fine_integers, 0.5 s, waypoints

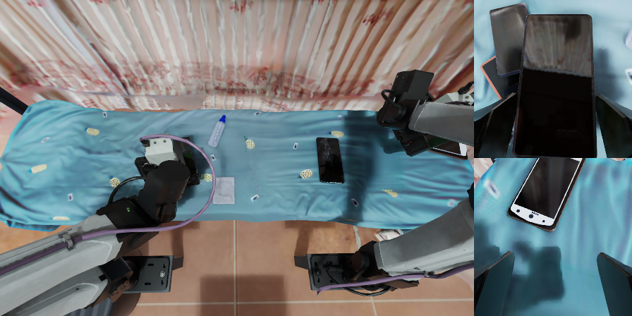R 347 -522 83, 5 -92 -40, -100 -6 1, 86. L 270 180 54, 87 14 -47, 15 -99 0, 80. Camera 56 7 563, 42 0 -91, -1 -100 0
34690,-52176,8270,15560,-14563,10109,8619,26953,18025,5395,-26154,-1953,-15752,8003

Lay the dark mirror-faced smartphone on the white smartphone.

33974,-44329,10699,18119,-12584,12164,8700,28046,14034,8031,-27446,1348,-17625,5902
